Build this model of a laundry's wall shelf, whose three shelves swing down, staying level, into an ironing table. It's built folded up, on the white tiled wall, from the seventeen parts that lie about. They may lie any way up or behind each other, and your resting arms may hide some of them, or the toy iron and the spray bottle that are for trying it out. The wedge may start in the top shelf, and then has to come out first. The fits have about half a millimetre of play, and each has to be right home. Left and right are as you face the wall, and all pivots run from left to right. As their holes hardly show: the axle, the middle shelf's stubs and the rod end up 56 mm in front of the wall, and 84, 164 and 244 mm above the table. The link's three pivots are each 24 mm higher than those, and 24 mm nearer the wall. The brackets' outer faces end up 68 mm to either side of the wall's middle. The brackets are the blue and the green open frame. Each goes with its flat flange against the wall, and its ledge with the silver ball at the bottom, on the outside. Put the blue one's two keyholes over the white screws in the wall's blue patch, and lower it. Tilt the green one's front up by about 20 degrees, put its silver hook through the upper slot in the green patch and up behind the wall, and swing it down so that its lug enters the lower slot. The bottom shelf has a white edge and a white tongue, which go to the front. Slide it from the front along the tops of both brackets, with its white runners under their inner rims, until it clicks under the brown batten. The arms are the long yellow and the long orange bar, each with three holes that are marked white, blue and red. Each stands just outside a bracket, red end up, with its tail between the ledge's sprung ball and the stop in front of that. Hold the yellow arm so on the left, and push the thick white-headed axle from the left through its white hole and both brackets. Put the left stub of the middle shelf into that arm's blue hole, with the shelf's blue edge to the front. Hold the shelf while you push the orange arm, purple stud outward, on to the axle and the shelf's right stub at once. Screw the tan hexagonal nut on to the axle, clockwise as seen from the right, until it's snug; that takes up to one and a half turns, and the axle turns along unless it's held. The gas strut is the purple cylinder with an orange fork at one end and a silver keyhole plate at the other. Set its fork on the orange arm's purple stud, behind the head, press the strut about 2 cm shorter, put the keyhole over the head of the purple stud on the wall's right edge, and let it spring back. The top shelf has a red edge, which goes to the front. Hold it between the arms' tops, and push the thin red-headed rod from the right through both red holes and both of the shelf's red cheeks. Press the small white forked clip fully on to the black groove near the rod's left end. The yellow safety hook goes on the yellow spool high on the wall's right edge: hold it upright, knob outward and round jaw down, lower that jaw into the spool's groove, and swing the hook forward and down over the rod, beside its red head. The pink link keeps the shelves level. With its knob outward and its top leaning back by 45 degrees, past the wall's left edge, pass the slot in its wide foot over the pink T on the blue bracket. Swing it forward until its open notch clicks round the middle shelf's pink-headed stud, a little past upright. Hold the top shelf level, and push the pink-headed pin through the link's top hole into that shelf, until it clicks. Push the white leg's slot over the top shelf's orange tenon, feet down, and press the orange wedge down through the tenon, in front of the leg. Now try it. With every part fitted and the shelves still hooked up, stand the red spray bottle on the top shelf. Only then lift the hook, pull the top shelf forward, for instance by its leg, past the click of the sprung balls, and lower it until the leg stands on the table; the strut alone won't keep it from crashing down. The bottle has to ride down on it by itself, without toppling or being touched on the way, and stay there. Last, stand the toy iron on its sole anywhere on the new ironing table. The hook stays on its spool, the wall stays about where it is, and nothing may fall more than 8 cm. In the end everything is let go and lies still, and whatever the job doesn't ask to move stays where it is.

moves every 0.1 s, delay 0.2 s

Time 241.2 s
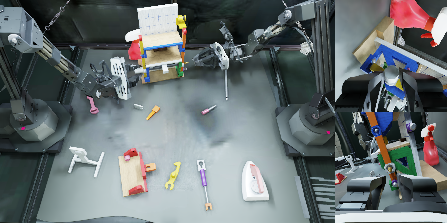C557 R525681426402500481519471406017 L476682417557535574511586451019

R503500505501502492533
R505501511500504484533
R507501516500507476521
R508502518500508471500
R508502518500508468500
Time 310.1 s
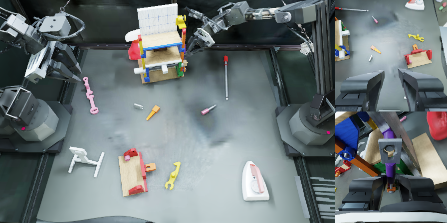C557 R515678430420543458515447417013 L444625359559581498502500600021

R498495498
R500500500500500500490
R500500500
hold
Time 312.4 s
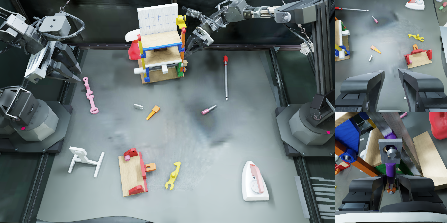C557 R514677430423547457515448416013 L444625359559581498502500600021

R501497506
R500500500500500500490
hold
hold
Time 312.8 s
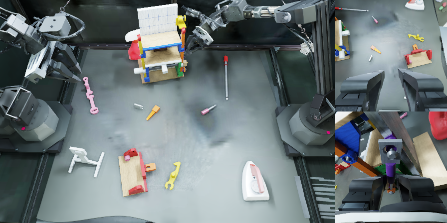C557 R514677430424548456515448416013 L444625359559581498502500600021

hold
R500500502
R499499502
R499499504
R499498504
R499496505
R498496506
R498496505
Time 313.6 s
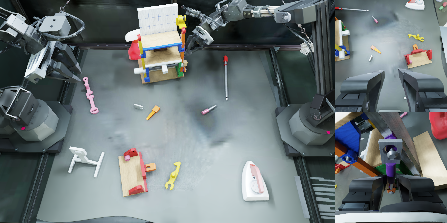C557 R514677430424548456515448416013 L444625359559581498502500600021

R498495505
R498496505
R498496505
R498496505
R498496505
R498496505
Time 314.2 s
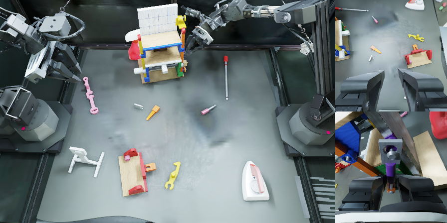C557 R514677430425549455516448416013 L444625359559581498502500600021

R498496505
R499498504
R500500503
R500501503
R500503502498501501490
R500503502
R500503502
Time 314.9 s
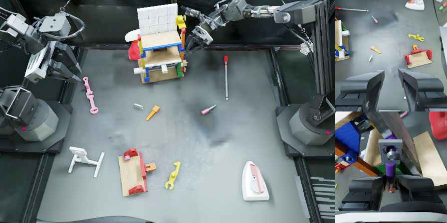C557 R514677430425548455516448416013 L444625359559581498502500600021

R501502502
R501503502
R501502503
R501502503
R500502502
R501503502
R501503502
R501503502
R500501501500501500514
R501501499500499500511
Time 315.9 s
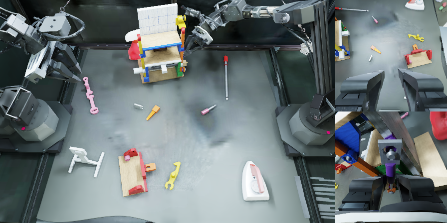C557 R514677431424547455517447417013 L444625359559581498502500600021

R502502498501499499508
R503504499
R504505500
R505505501
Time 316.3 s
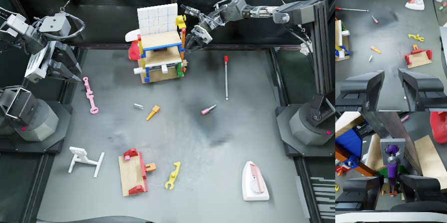C557 R513676430423545455517446417023 L444625359559581498502500600021

R505505501
R505505501
R504503501
R503502500
R503501500
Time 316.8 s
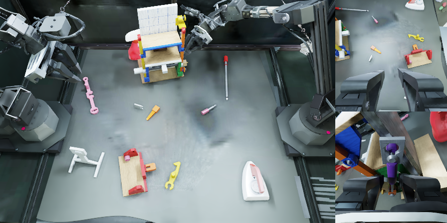C557 R513676430424546455517447417023 L444625359559581498502500600021

hold
hold
hold
R500498501
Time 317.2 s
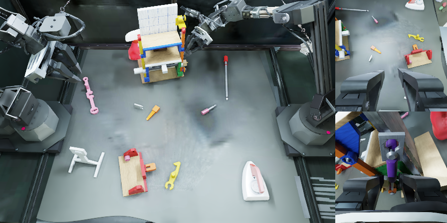C557 R514677430424547455517446417023 L444625359559581498502500600021

R500498502
hold
R500498501
R500498501
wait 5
R506495505500500500516
R514491509500500500516
R524484512502500499508
R531480513504499498500
R522483482508498495500
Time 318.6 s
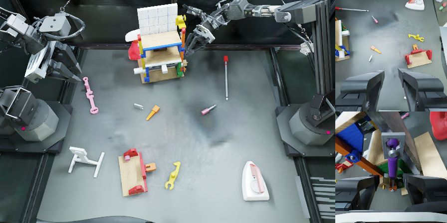C557 R517675432424547454517447417038 L444625359559581498502500600021

R511489451511498493500
R496496429512497493500
R487501420511495493500
R485507420510495493500
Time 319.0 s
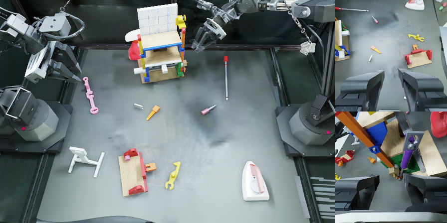C557 R524668426427555460514455412038 L444625359559581498502500600021

R485508423510497494500
R484510424509498494500
R484512424508498494500
R483514425508497493500
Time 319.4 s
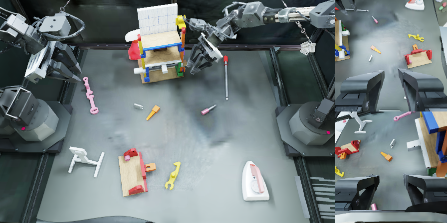C557 R518668399432565466516467407038 L444625359559581498502500600021

R483515426509497493500
R482516426509497494500
R481517426510497494500
R481519428510497494500
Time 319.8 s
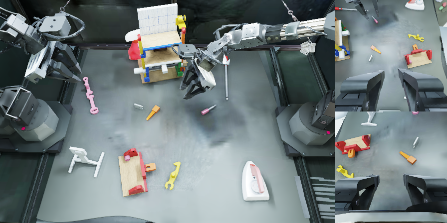C557 R512669377437572471516475405038 L444625359559581498502500600021

R479519429511496495500
R476521433511496495500
R474524435511496495500
R475526443511495495500
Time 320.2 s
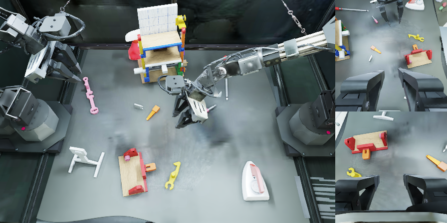C557 R504673349443579478515484402038 L444625359559581498502500600021

R476527449511495496500
R479529463510496496500
R481530473509496497500
R484529484506497498500
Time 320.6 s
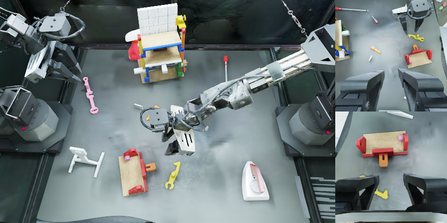C557 R496679330448584485517494402038 L444625359559581498502500600021

R486527490504498499500
R490520493
R494513494
R496509494
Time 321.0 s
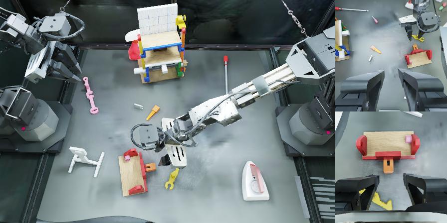C557 R491686326451586490519499402038 L444625359559581498502500600021

R497508494
R498509494
R498509494
R499506495
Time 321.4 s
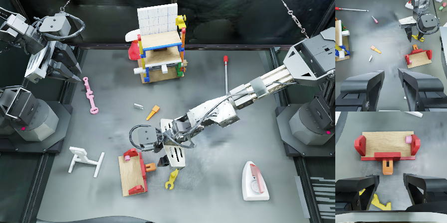C557 R491687326451586490519500402038 L444625359559581498502500600021

R499503496
R499502498
hold
hold
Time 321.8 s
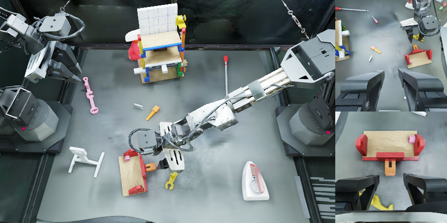C557 R490689325451587490520500402038 L444625359559581498502500600021

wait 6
R496508500500500499510
R492513498499500499510
R492514498499500500506
R492512499
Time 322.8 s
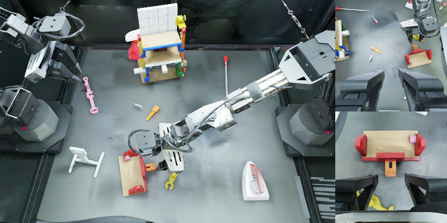C557 R489690324451587490520500402045 L444625359559581498502500600021

R492510500
R493509500
R494507501
R494507501
